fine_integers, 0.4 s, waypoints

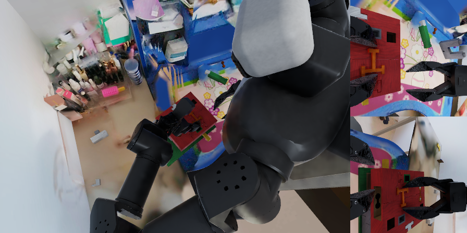R 121 -90 95, 30 81 -50, 94 -35 0, 47. L 208 -18 104, -24 -67 -70, -94 34 0, 54. Camera 111 304 1000, 17 -30 -94, -86 -51 0
12149,-9031,9535,-18981,-13212,-10946,4696,20765,-1837,10424,13954,-19872,5888,5386

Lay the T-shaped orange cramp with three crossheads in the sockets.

12144,-9014,9511,-18979,-13216,-10943,4816,20626,-1837,11171,13943,-19876,5900,6312
